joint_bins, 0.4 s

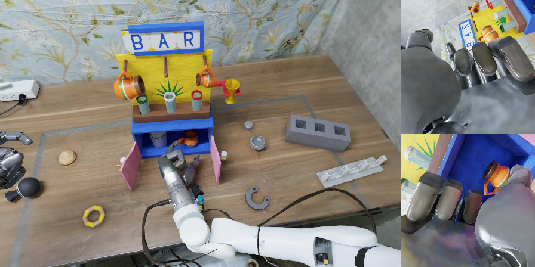R joints -31 -24 -78 -89 -152 -8 59, 553 -23 75, 76 -65 1, -63 -74 -23, 68, tips -63 -122 237, -62 -205 238, -22 -139 139, -2 -145 133, 13 -153 127. L joints 89 44 -32 -115 -57 0 -38, 412 288 396, -6 -98 18, 96 -11 -27, 27, tips -52 152 217, -52 189 218, -21 150 135, -3 156 125, 14 163 110. Camera 108 26 793, 57 -12 -82, -20 -98 0

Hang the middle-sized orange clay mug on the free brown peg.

129 133 129 135 130 130 128 190 128 128 128 128 128 128 128 128 128 128 128 128 128 128 128 130 128 125 126 127 130 128 79 128 128 128 128 128 128 128 128 128 128 128 128 128 128 128
